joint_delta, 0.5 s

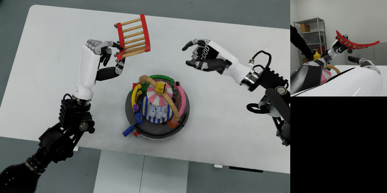R joints 58 -36 22 66 -24 29 18, 469 -81 239, -20 93 31, 97 24 -9, 34, tips -26 133 202, -32 182 214, -39 127 163, -60 130 156, -82 134 150. L joints -18 11 -57 -83 103 43 -18, 459 89 255, 39 -92 10, 52 31 80, 12, tips 29 119 189, 30 169 199, 37 127 148, 58 132 142, 80 136 135. Camera 184 -1 773, 29 4 -96, 9 -100 -1

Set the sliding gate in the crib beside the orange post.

R503516498495499490498506t500500500i500500500m500500500l500500500 L504486485504509496494488i500500500m500500500
